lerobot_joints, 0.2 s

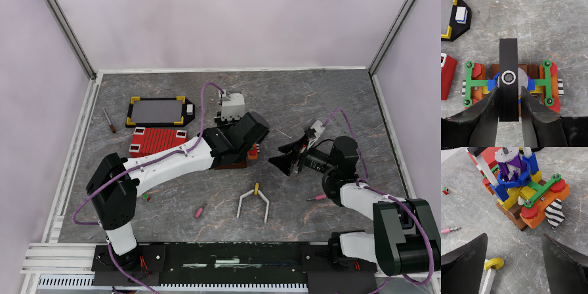R joints 6 73 18 43 -51 11, 279 -139 141, 53 84 -12, 77 -53 -34, 59. L joints -57 102 82 -29 -51 -41, 338 6 190, 88 8 -47, 9 -100 -1, 21. Camera -172 6 956, 50 3 -86, 1 -100 -3
{"right_j1.pos": 5.8, "right_j2.pos": 73.3, "right_j3.pos": 17.6, "right_j4.pos": 43.3, "right_j5.pos": -51.5, "right_j6.pos": 10.7, "right_grip.pos": 70, "left_j1.pos": -56.5, "left_j2.pos": 101.7, "left_j3.pos": 82.0, "left_j4.pos": -28.9, "left_j5.pos": -50.8, "left_j6.pos": -41.1, "left_grip.pos": 25}

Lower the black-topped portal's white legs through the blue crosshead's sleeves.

{"right_j1.pos": 5.8, "right_j2.pos": 73.3, "right_j3.pos": 17.6, "right_j4.pos": 43.3, "right_j5.pos": -51.5, "right_j6.pos": 10.7, "right_grip.pos": 71, "left_j1.pos": -57.1, "left_j2.pos": 102.2, "left_j3.pos": 80.4, "left_j4.pos": -26.2, "left_j5.pos": -50.9, "left_j6.pos": -41.3, "left_grip.pos": 10}
